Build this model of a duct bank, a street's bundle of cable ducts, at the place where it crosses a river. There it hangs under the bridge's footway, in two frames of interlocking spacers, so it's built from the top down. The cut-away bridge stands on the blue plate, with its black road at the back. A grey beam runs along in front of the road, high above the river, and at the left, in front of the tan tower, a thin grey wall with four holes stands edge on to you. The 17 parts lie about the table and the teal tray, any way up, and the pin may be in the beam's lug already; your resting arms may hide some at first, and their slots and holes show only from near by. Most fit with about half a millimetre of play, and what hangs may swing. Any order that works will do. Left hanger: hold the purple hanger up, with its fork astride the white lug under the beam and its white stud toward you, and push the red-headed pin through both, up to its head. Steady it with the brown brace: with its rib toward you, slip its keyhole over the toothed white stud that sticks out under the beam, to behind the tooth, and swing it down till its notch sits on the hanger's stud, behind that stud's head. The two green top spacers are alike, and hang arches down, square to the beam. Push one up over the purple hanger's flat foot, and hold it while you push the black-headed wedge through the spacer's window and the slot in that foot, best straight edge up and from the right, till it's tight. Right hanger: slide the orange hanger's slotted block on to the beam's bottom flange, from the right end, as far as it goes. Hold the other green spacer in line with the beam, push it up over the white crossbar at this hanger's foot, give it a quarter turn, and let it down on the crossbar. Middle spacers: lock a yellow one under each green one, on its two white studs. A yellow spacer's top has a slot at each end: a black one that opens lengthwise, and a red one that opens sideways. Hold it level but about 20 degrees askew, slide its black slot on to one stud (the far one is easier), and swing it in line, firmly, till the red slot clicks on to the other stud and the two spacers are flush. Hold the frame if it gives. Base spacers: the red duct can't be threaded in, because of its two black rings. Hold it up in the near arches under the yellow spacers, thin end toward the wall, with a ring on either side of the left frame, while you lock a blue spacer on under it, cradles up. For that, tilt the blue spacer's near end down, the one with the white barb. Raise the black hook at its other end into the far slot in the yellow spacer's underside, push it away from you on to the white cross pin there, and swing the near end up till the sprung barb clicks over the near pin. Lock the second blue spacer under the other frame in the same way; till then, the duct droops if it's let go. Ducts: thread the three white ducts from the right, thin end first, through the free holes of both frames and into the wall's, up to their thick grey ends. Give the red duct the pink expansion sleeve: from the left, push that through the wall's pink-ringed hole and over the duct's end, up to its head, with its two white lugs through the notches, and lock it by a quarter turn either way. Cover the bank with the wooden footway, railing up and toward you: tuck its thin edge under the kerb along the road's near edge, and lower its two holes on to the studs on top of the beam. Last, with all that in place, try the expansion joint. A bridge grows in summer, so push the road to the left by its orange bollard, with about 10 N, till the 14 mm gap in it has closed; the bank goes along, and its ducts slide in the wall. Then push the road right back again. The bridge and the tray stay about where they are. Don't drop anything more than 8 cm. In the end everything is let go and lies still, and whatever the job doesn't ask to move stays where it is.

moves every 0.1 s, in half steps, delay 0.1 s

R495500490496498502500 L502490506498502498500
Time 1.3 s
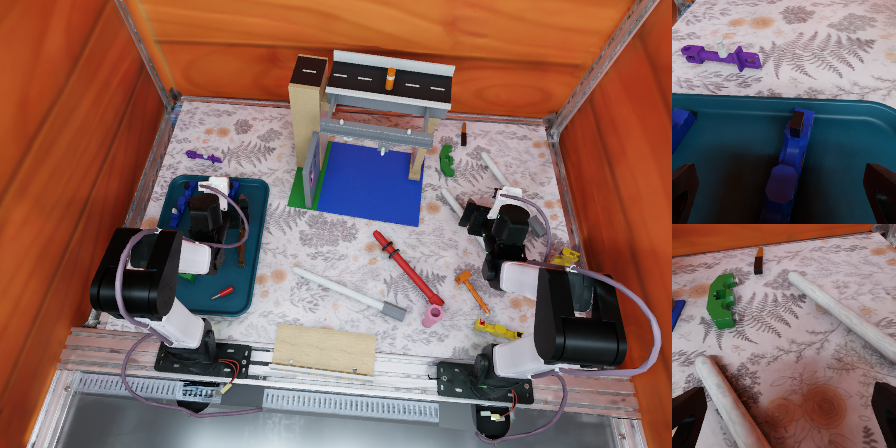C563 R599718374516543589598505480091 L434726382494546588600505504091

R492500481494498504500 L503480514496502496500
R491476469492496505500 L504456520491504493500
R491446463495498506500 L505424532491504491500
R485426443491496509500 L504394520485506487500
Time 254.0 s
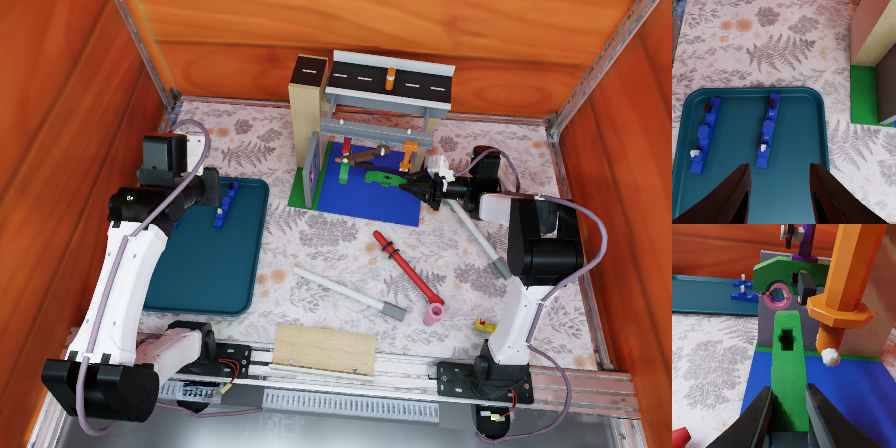C563 R544705383403512519518487598018 L439677363505572569600499493034

R541502487464502483490
R532506469465500487490
R517518459465498493490
R507526457468498499490
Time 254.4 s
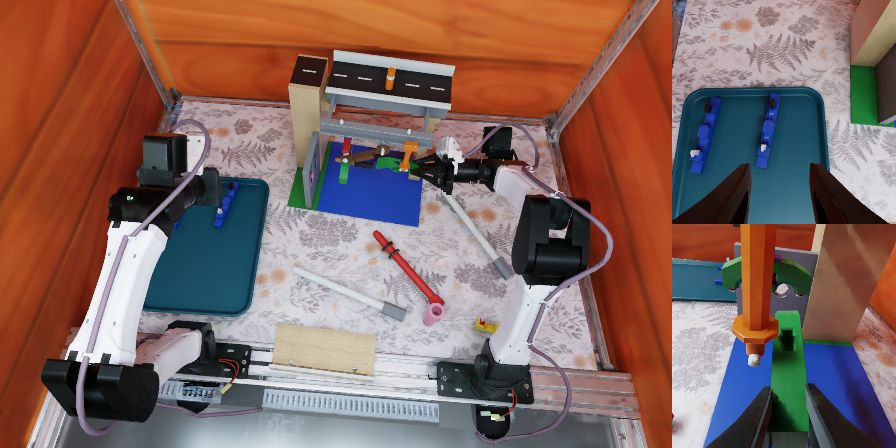C563 R550701388405523521519487597018 L439677363505572569600499493034

R503522464472498502490
R504516470476500504490
R504512474478500504490
R502508476480500504490
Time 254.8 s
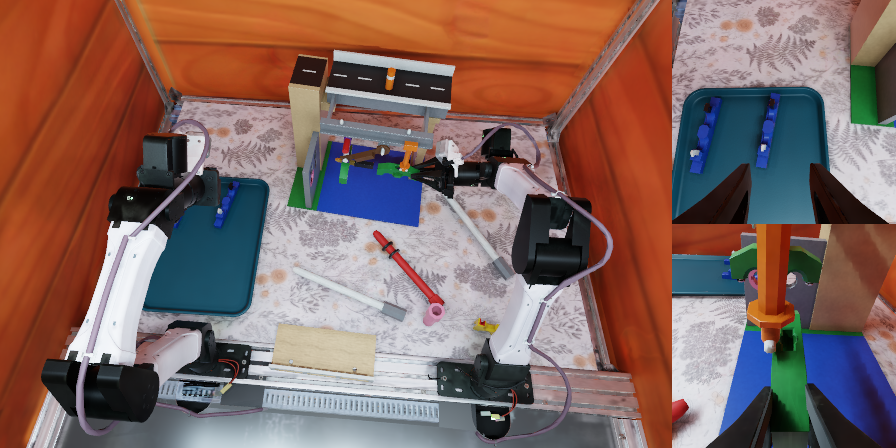C563 R550703386405525520518491598018 L439677363505572569600499493034

R502508478482500503490
R503506482484500503490
R501504486488500503490
R499502488492500503490
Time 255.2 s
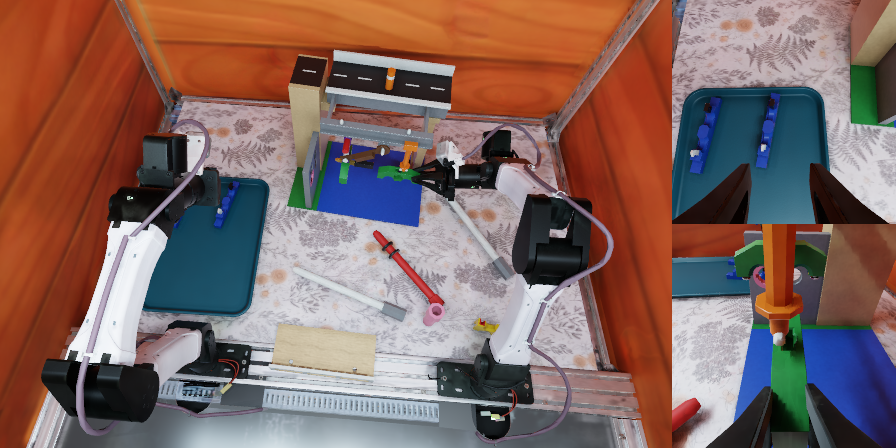C563 R550704385405526518518497598018 L439678363505572569600499493034

R499500492
R498500494
R498498496
R498496496
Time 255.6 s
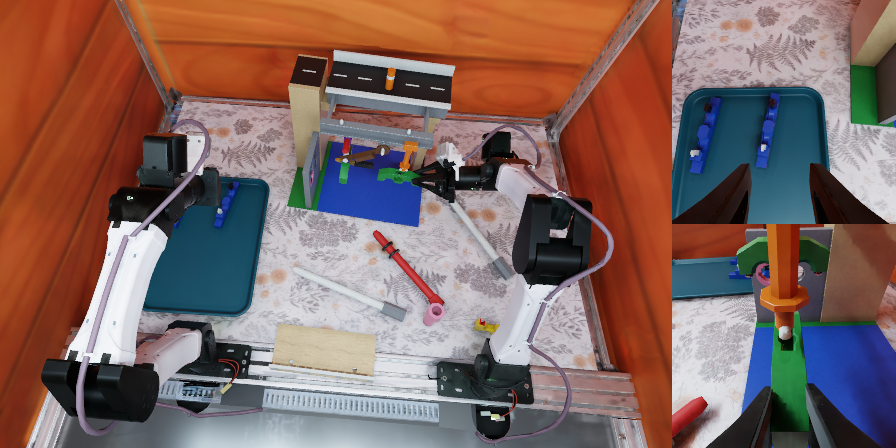C563 R550704384405526518519500598018 L439678363505572569600499493034

R498494498
R500494500
R500492500
R500492500
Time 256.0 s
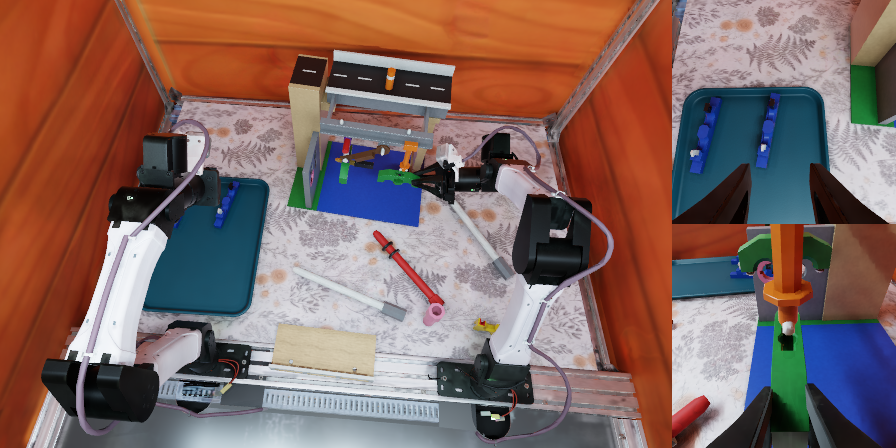C563 R550705383405526518518501598018 L439678363505572569600499493034

R498492502
R500492502
R500494502
R500494500
R500494502
R500494502
R500494502
R500494502
R500494502
R500494502
R500494502
R500494502
R500494502
R500494502
R500494502
R500494502
R500496502
R500496502
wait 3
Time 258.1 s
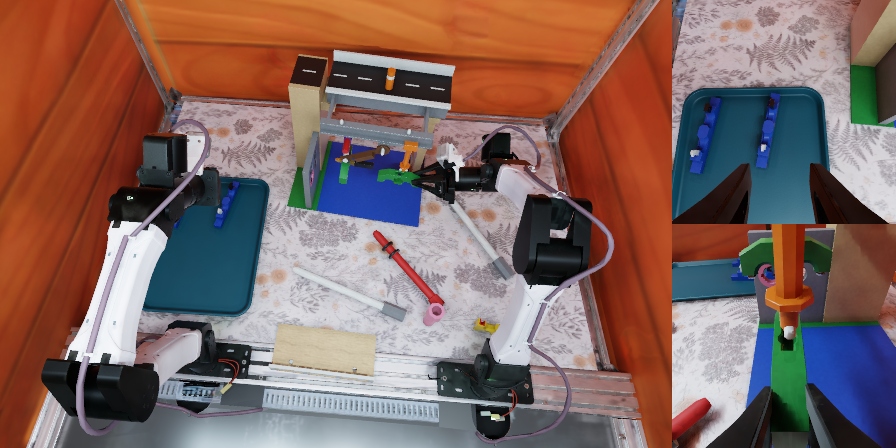C563 R550704383405526517518501598018 L439678363505572569600499493034

R506490500500496502490
R512484499496492502490
R512486499496492502490
R507504491490494505490
R503504492495496506490
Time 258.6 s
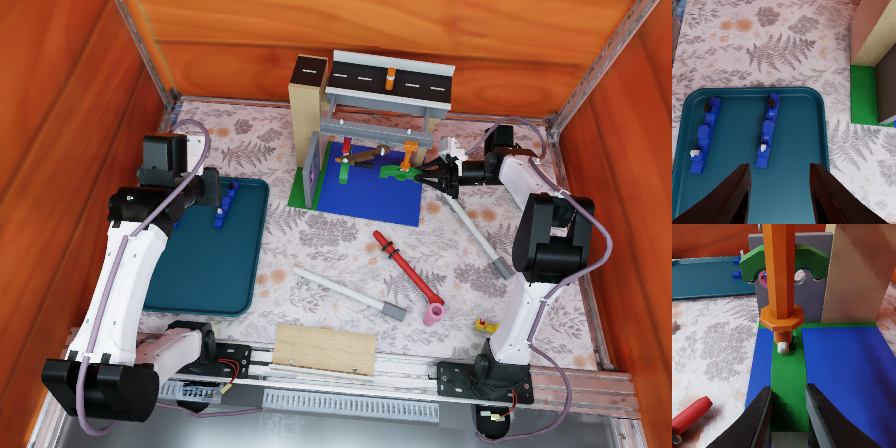C563 R551701384405528516517500599018 L439678363505572569600499493034

R504504496497496508490
R502504498497496508490
R500506498499496508490
R500520496495498506490
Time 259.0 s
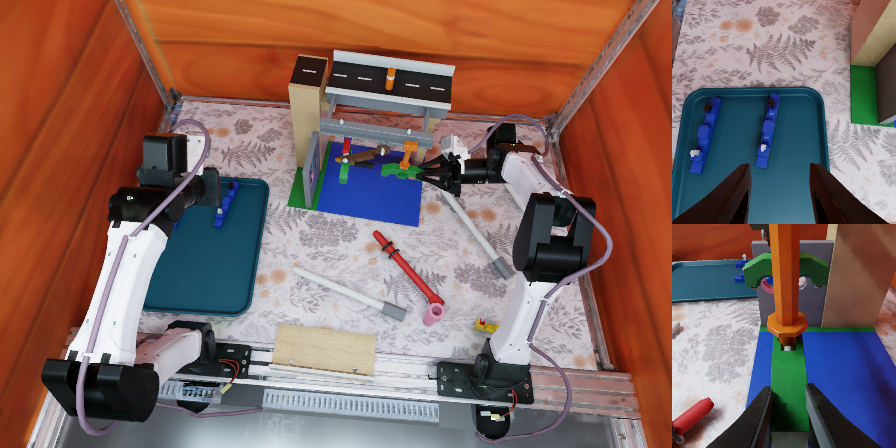C563 R552699384405527515516499599018 L439678363505572569600499493034

R502528496492500503490
R500530496490500501490
R500528496492500499490
R500522496494500498490
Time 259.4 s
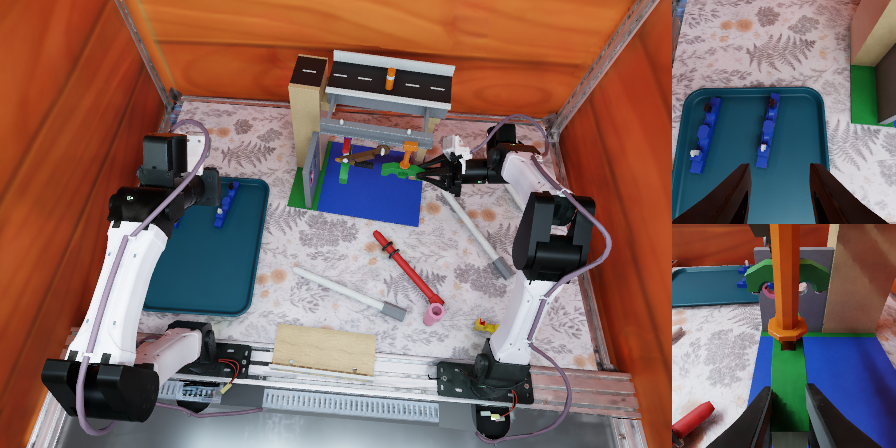C563 R552699384404524514515500599018 L439678363505572569600499493034

R500514496
R500510496
R500508496
R500506498
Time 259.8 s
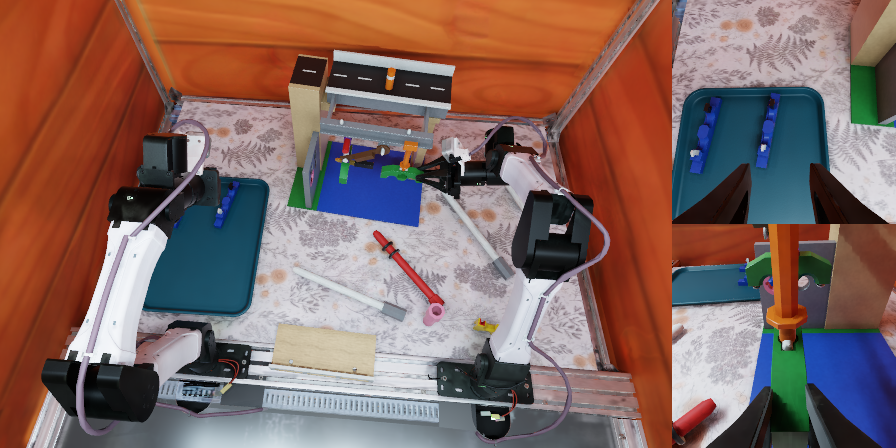C563 R552701384404525514515501599018 L439678363505572569600499493034

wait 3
R498504498
R494506498
R494504498
R494498504
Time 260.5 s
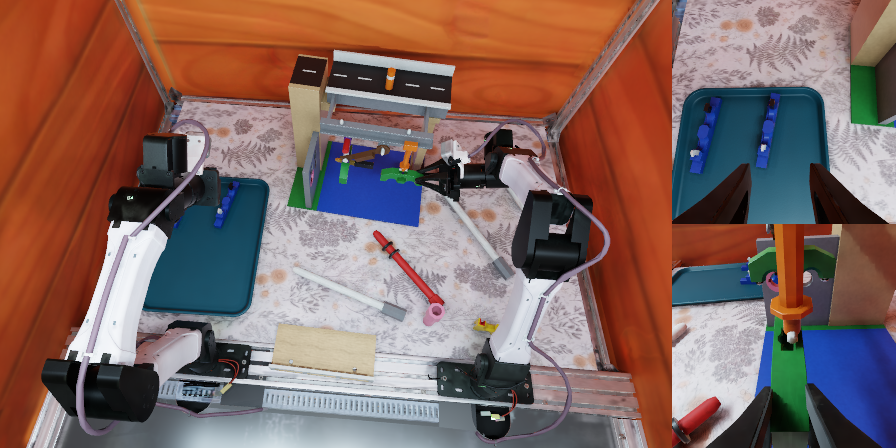C563 R552702382404525513515504599018 L439678363505572569600499493034

R496494506506500496490
R496492506506500496490
R496492506506500496490
R496490506506500498490
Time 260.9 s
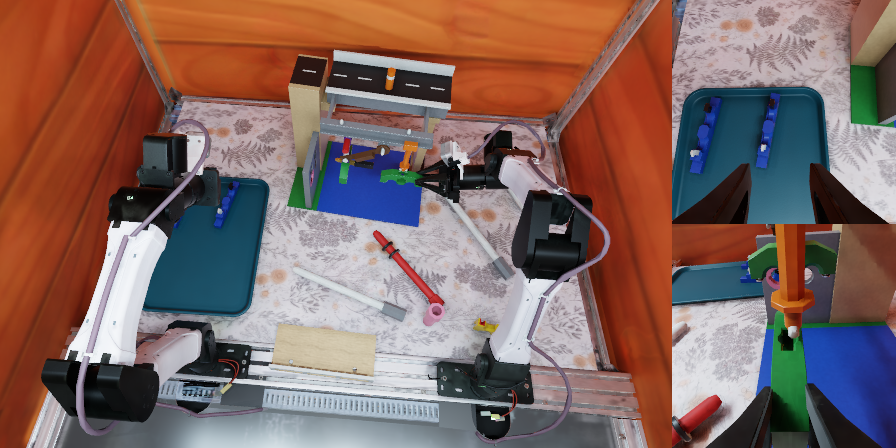C563 R552703382404525514515504599018 L439678363505572569600500493034

R498490506
R498490506
R498490504
R498490504
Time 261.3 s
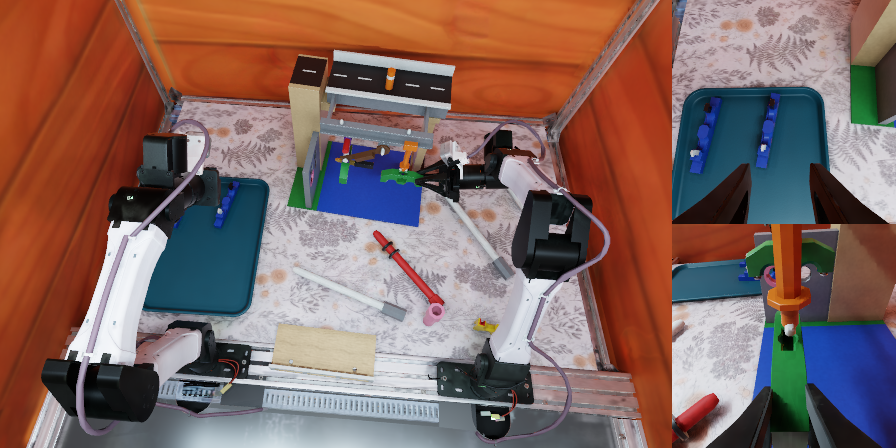C563 R552703383404526514515503599018 L439678363505572569600500493034

R498490502
R498490500
R498490500
R498490500
R498490500
R498490500
R500490500
R500492500
R500492502
R500492502
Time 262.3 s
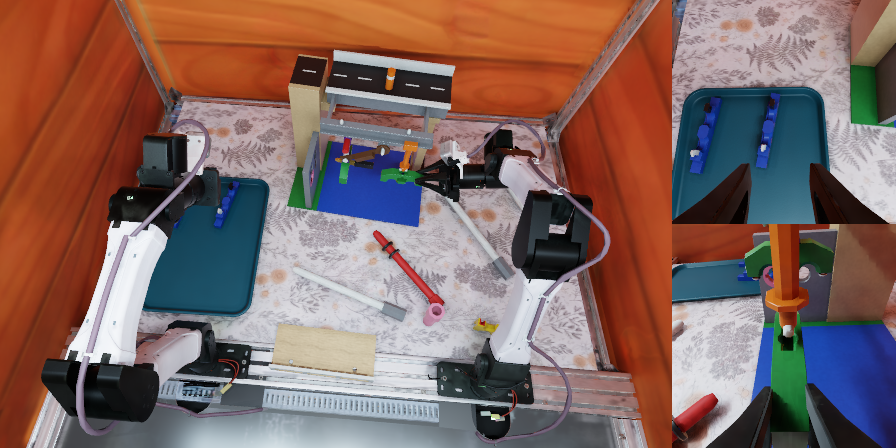C563 R552703383404526514516503599018 L439677363505572569600499493034

R500494502
hold
hold
hold
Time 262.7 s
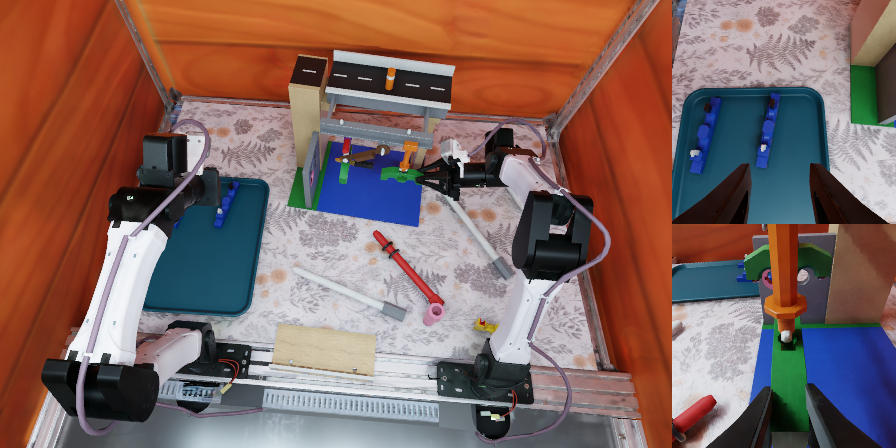C563 R552702383405526515516502599018 L439677363505572569600500493034

hold
hold
R498500498504500500490
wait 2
R500506496
R500510496
R500510496
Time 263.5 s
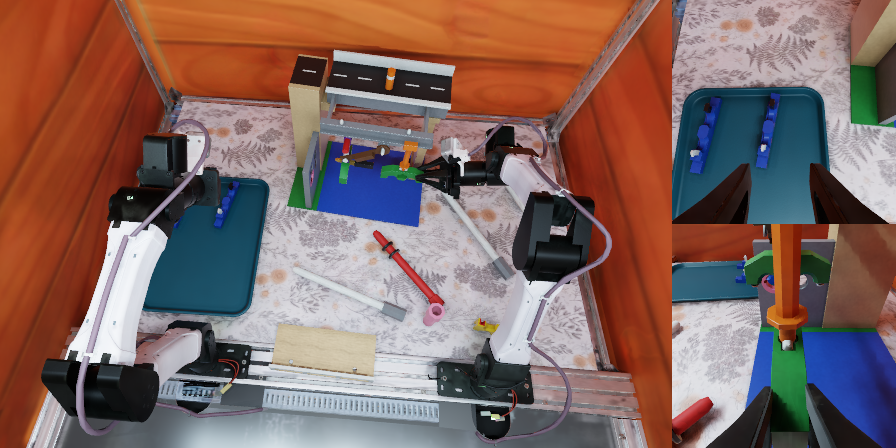C563 R552701384405526515515499599018 L439677363505572569600500493034

R500508496
R500506496
hold
R500500498
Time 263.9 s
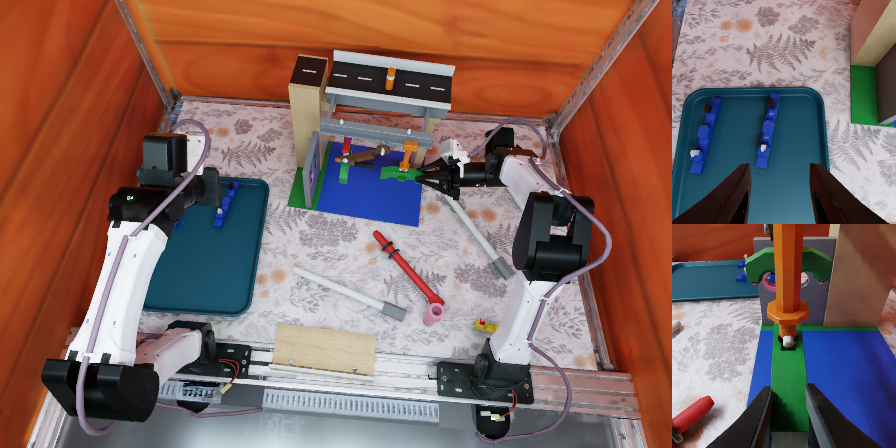C563 R552701383405526515515500599018 L439677363505572569600500493034

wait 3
R500498498
R500496500
R500496500
R500494500
R500494500
R500494500
R500494500
R500494500
R500494500
R500494500
R500494500
R500494500
R500494502
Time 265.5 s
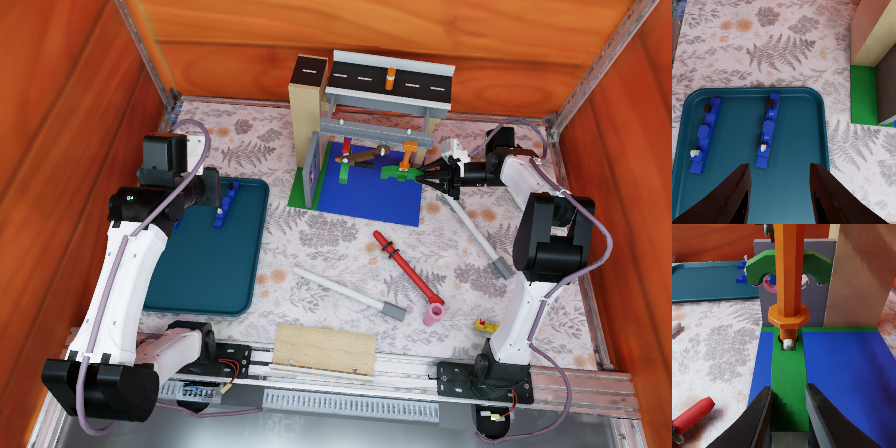C563 R552701383405526515516499599018 L439677363505572569600500493034

R500494502
R500494502
R500492502
R500492504
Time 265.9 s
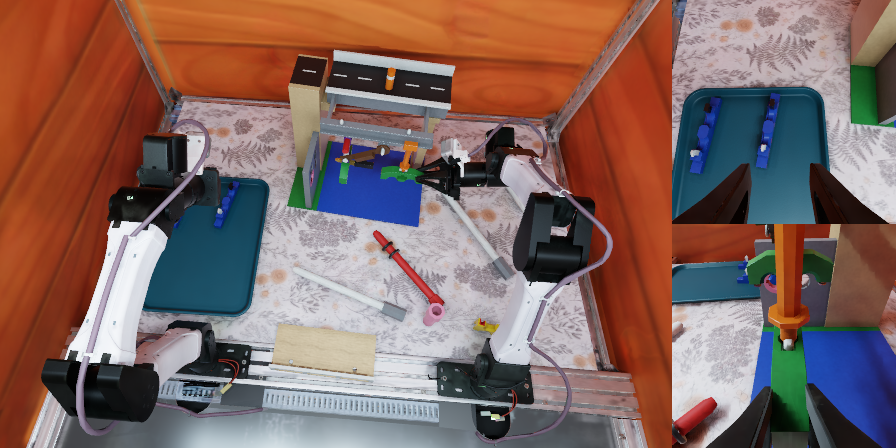C563 R552701383405526515516501599018 L439677363505572569600500493034

R500494502
hold
hold
hold
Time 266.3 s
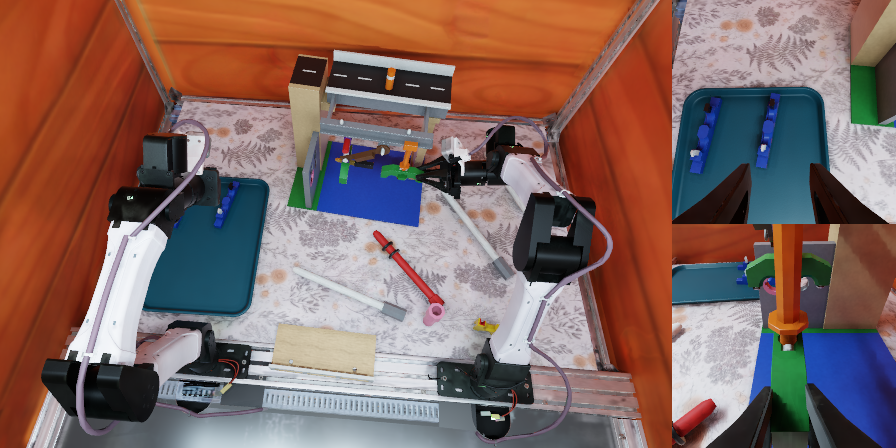C563 R552700383405526515516500599018 L439677363505572569600500493034

hold
R500498500
R500494500
R500488500
R500482500
R500482500
R500484500
R500490500
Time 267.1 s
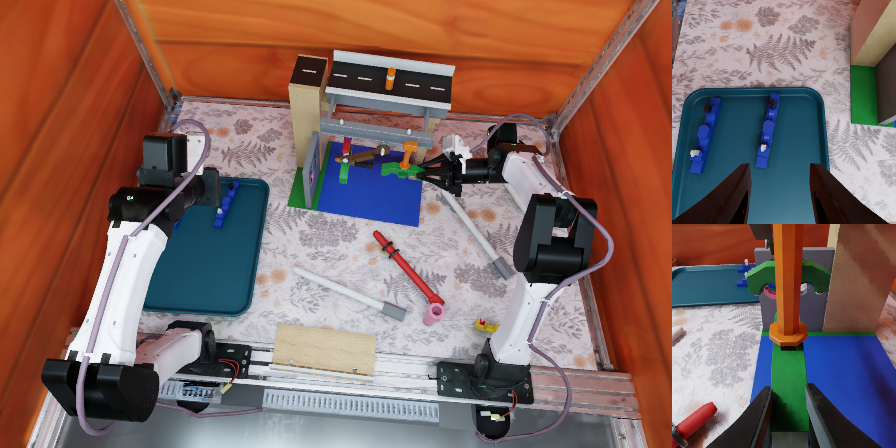C563 R552697383405526515516499599018 L439677363505572569600500493034

R500496500
hold
hold
hold
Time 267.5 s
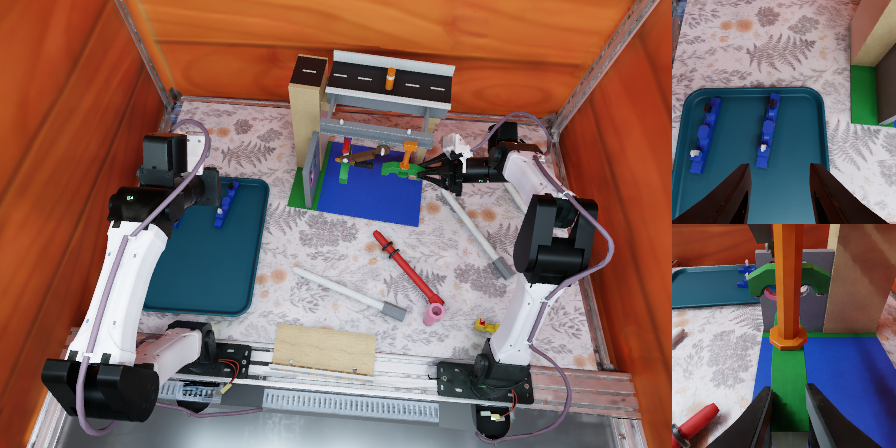C563 R552697383405526515516500599018 L439677363505572569600500493034

R502506502500506498490
R502516502500510496490
R502516500502516496490
R500514502502520498490
R500512504502524500490
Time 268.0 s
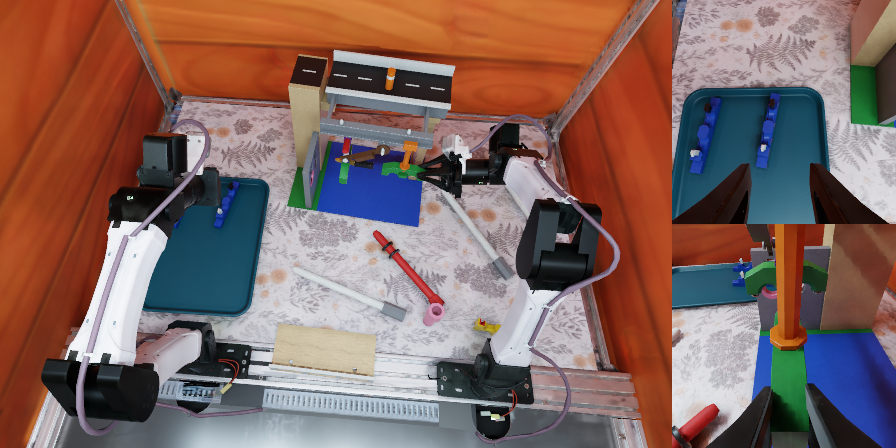C563 R552697382406528519520500598018 L439677363505572569600500493034

R502512506502526502490
R502510506502524502490
R502510506500524504490
R502508504500528504490
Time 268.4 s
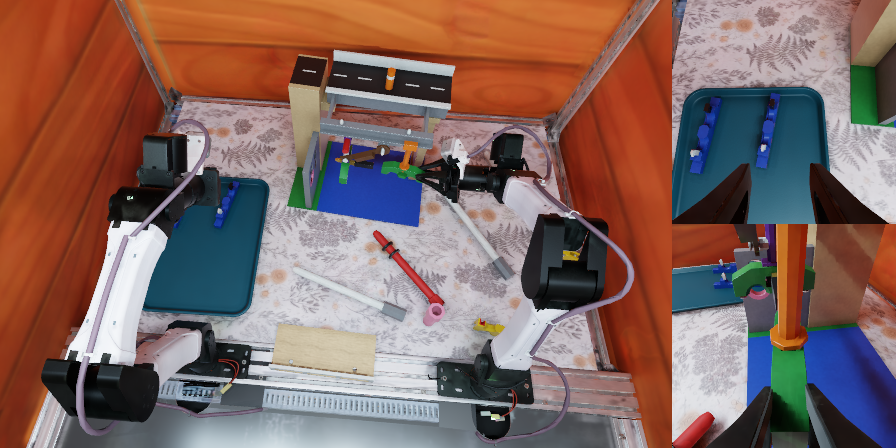C563 R551697381409528530531501595018 L439677363505572569600500493034

R502508502502532502490
R502506502504540502490
R502504500504546504490
R502504500504550504490
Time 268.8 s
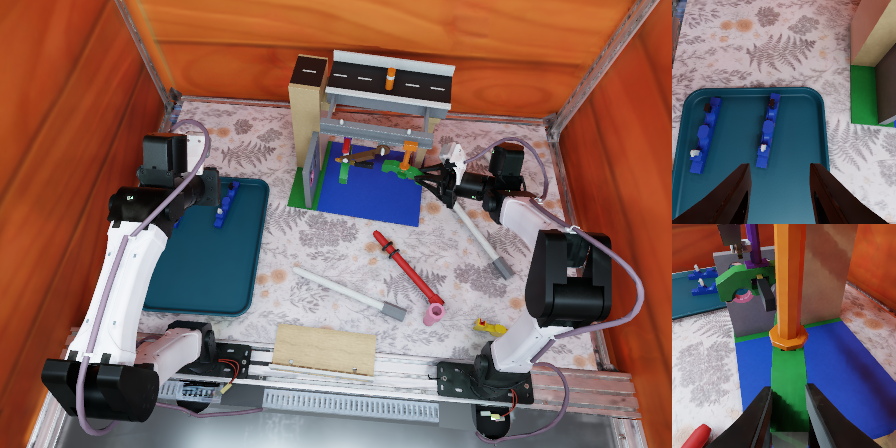C563 R551697381413528541543501590018 L439677363505572569600500493034

R502502500504552506490
R502500500504552506490
R502500500504552506490
R502498500504554506490
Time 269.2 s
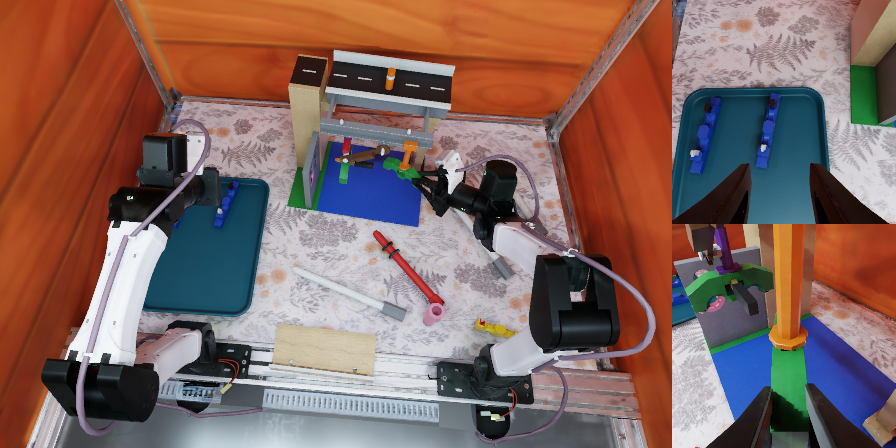C563 R550697379426528561563501577018 L439677363505572569600500493034

R504498500506554505490
R504498500506554504490
R504498500508554503490
R504498500508556503490
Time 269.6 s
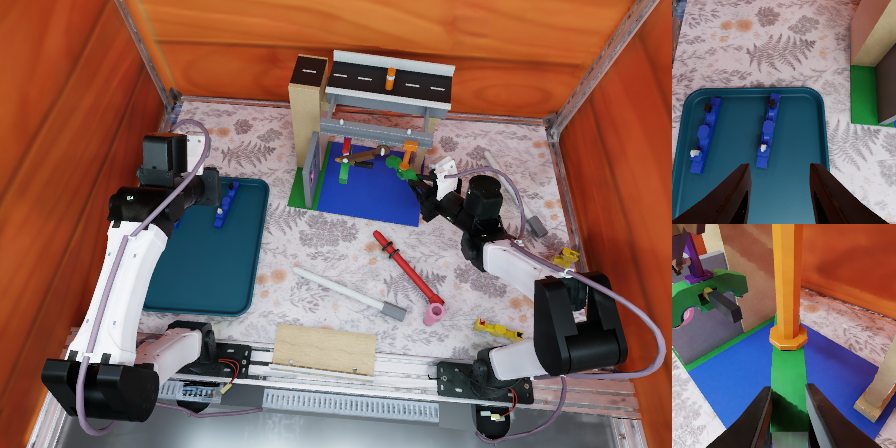C563 R549697378442529577580502560018 L439677363505572569600500493034

R506498500508556505490
R504504504506556504490
R502510506502556502490
R504510504502558502490
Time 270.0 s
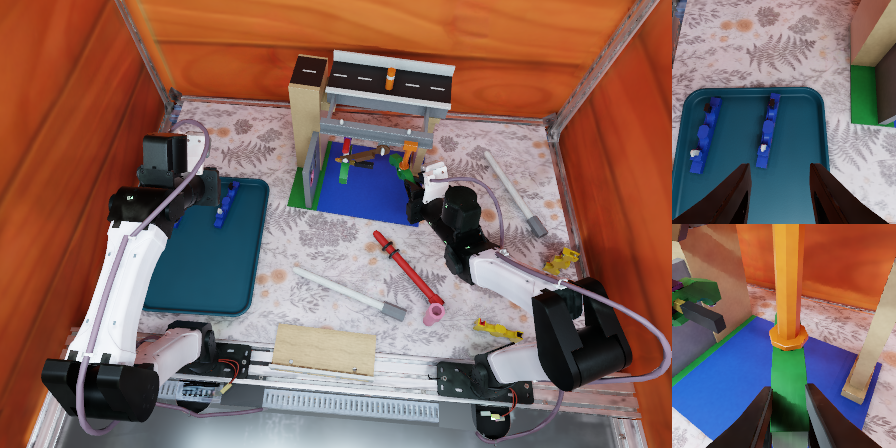C563 R547697377466529589593501535018 L439677363505572569600500493034

R504508504504558502490
R500504506504556502490
R498502506504554502490
R502502506504540502490
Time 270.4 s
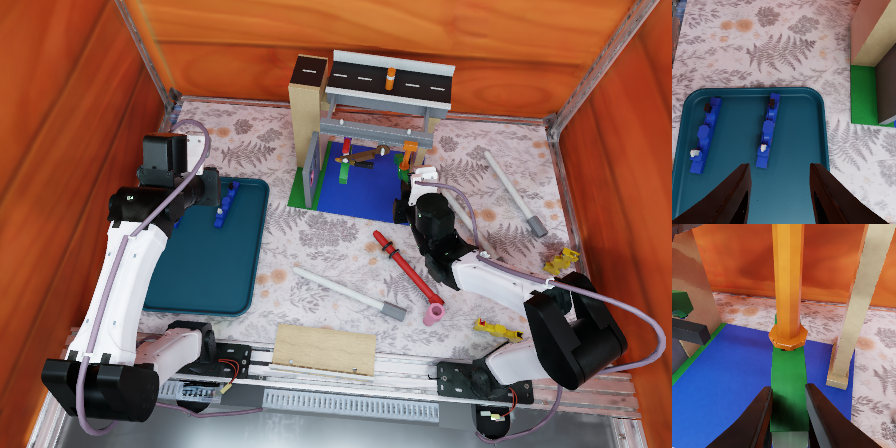C563 R545697376489529595599500512018 L439677363505572569600500493034

R502500506506540502490
R498498506506540504490
R496498506506536502490
R498504504506528504490
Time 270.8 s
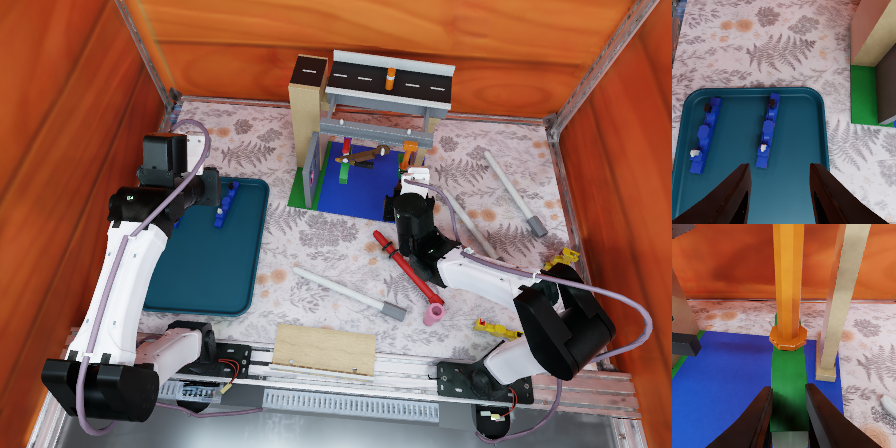C563 R544697376504529595600500495018 L439677363505572569600500493034

R498510504508520503490
R498510506508516503490
R500508506506512502490
R500508506506510502490
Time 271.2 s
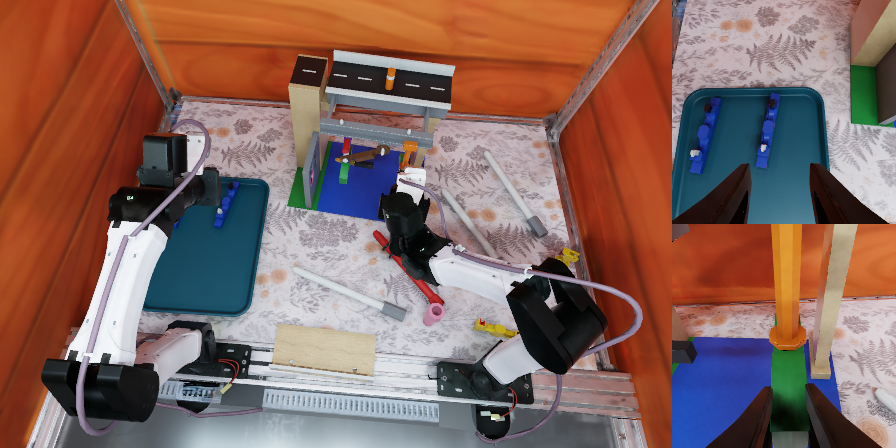C563 R543697376511529595599501489018 L439677363505572569600500493034

R500508506506508502490
R500508506506508502490
R500508506506508500490
R500506504506506500490
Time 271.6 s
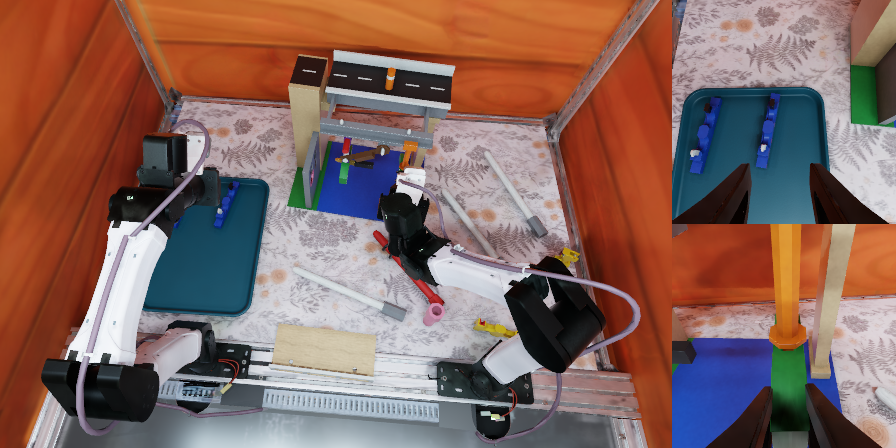C563 R543697376512528595599501487018 L439677363505572569600500493034

R502502504504504502490
R502500502
hold
hold
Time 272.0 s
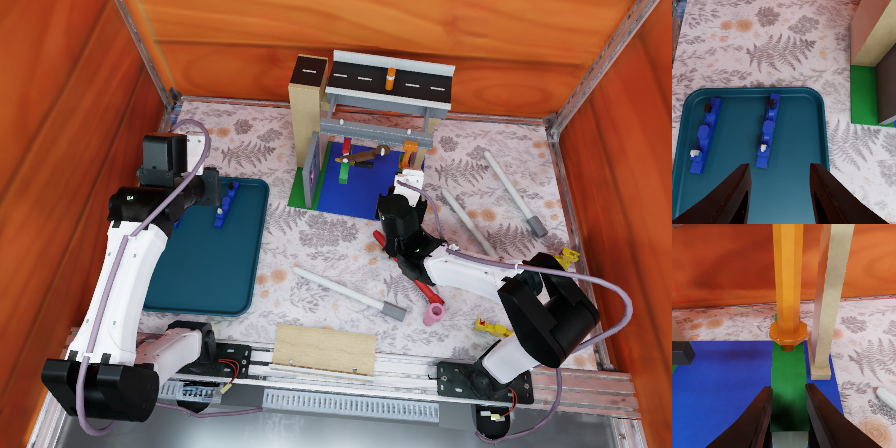C563 R543698377513527595599501486018 L439677363505572569600500493034

hold
R504500500
hold
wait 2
R504502500
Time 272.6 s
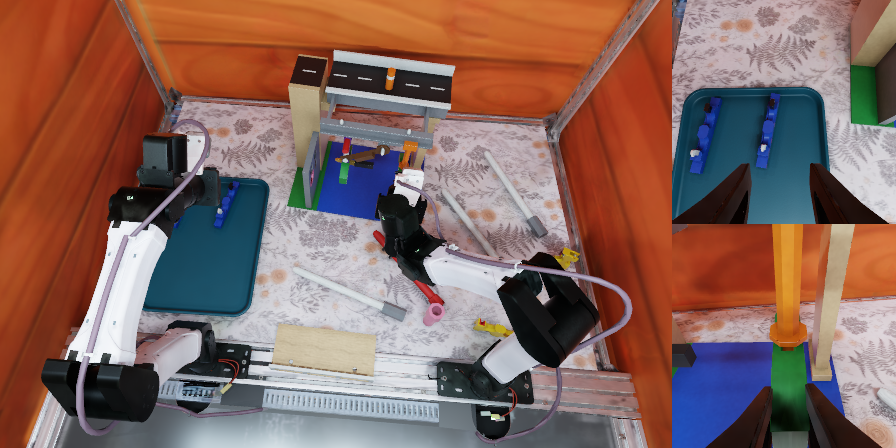C563 R543697377513526596599502486018 L439677363505572569600500493034

R504502500
R504502500
R504502500
R504502500
R504502500
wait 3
R500502498500500498532
R500502498500500498532
R502502498500500498526
R504504500
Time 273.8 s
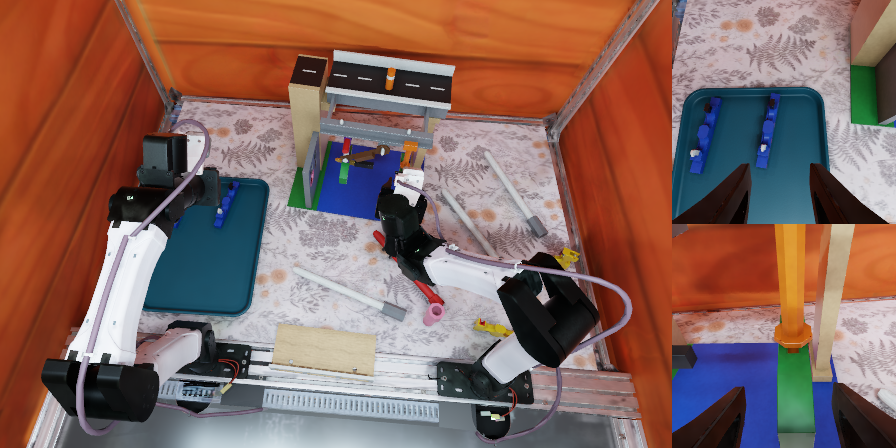C563 R543697377513526596599502486049 L439677363505572569600500493034

R502502500
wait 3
R500500498
hold
R504502476498500496500
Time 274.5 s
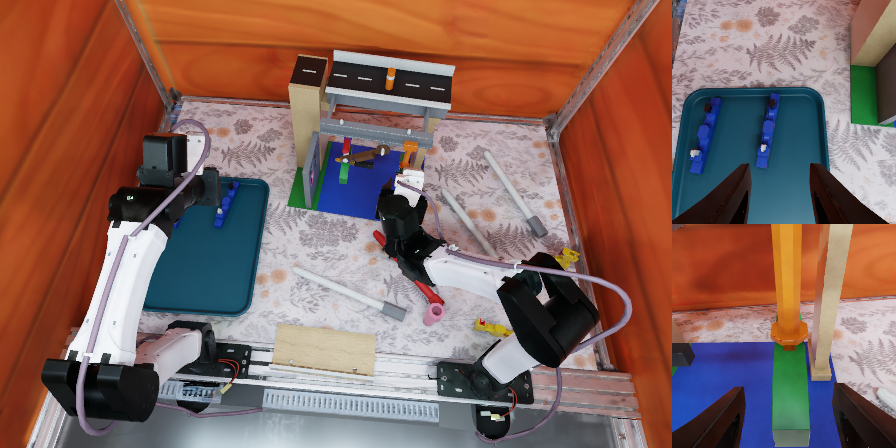C563 R543698377514526596599502485049 L439677363505572569600500493034

R506506455494500495500
R501486444500500496491
R495460444508500497491
R500444476523502492482
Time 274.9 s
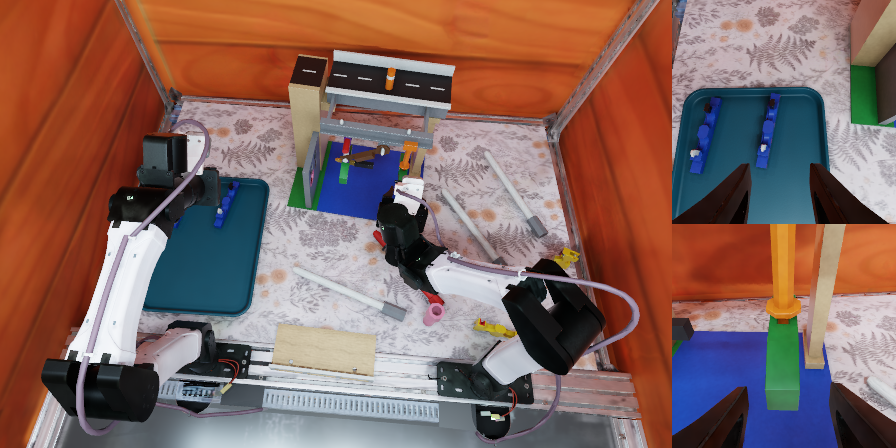C563 R543698371514526596599499486043 L439677363505572569600500493034

R508442503535504483487
R508426529548504478491
R499408542558500475500
R501408538553500480500
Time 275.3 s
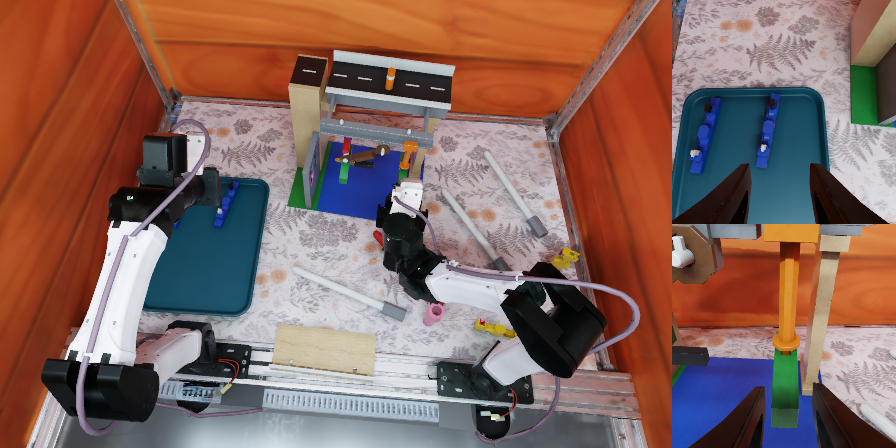C563 R542691371515510598599494486027 L439677363505572569600500493034

R506412528547502486500
R499430514534498493500
R493452509522496496500
R491468507512494499500
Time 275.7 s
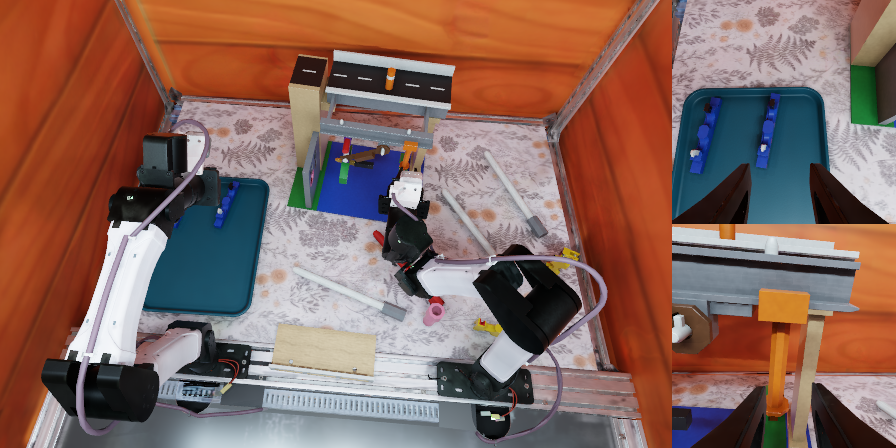C563 R544682375519490598598490480026 L439677363505572569600500493034

R489480509506494500500
R489486509504494498500
R487488511504494498500
R487488509504494500500
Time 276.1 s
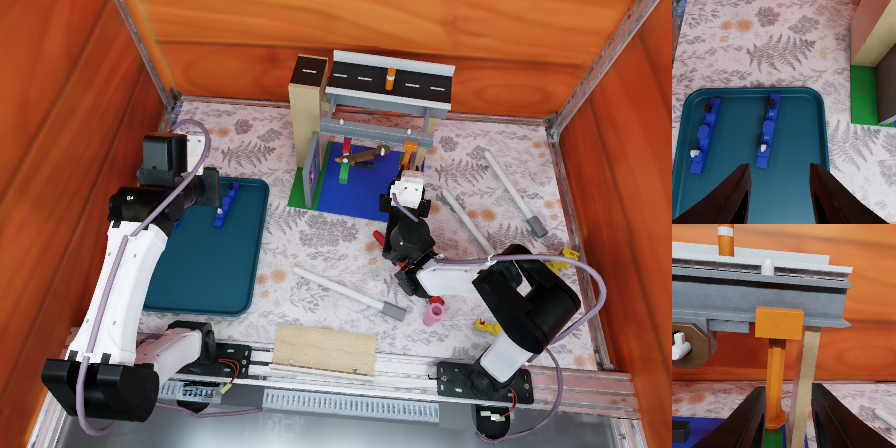C563 R544680375519487597597490480026 L439677363505572569600500493034

R489490509502494500500
R490494505
R494498504
hold
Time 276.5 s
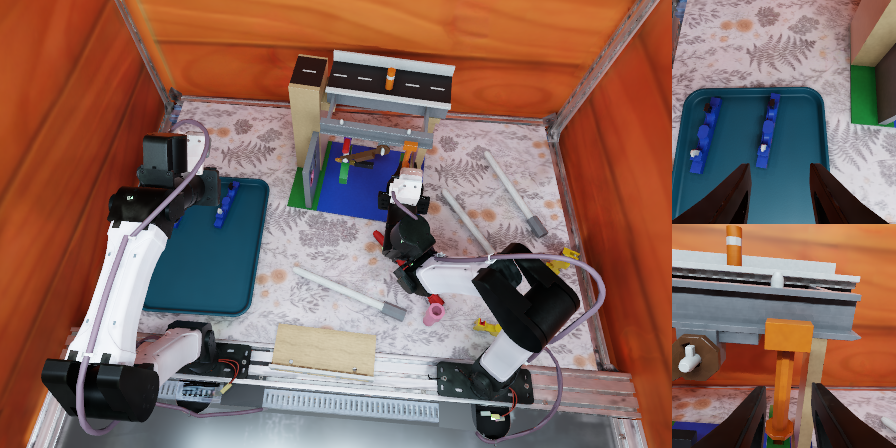C563 R543679376516486598598490482026 L439677363505572569600500493034

hold
R500506500
R502506500
R502506500
R502506500
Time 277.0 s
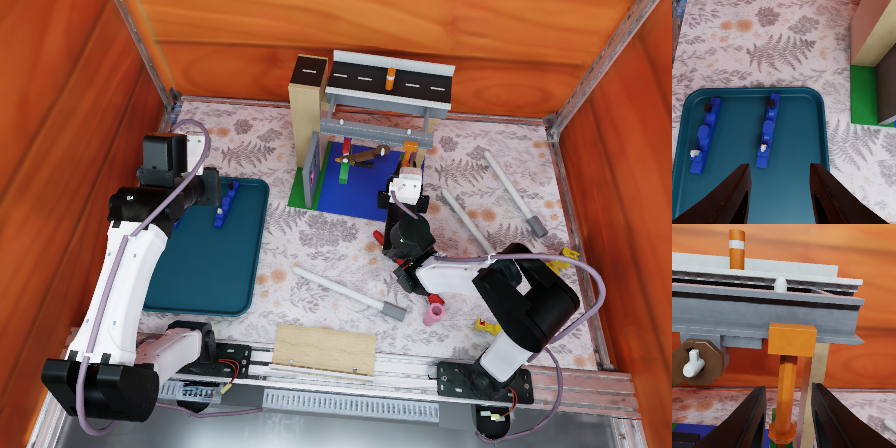C563 R543678376516485598598491483026 L439677363505572569600500493034

R502504500
hold
hold
hold
